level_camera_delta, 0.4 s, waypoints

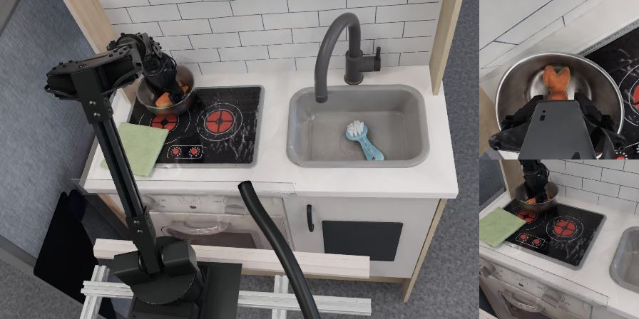R -271 675 617, -2 99 13, 80 9 -59, 37. Camera 764, -15 82 55, 98 18 0

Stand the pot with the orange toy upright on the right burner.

R502468498500501500501
